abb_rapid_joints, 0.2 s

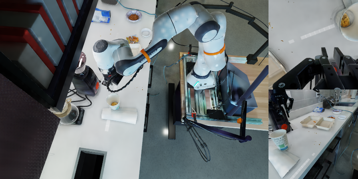R joints 14 18 9 -94 -5 111 47, 603 228 187, -1 -4 -100, 40 92 -4, 20. Camera 407 732 1114, 5 -45 -89, -100 -9 -1
MoveAbsJ [13.8,18.2,8.6,-94.3,-4.6,111.0,46.5], vmax, fine, tool0;
g_MoveTo 20.3;

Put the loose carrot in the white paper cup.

MoveAbsJ [10.8,15.6,7.9,-99.9,-2.7,115.5,41.2], vmax, fine, tool0;
g_MoveTo 20.7;
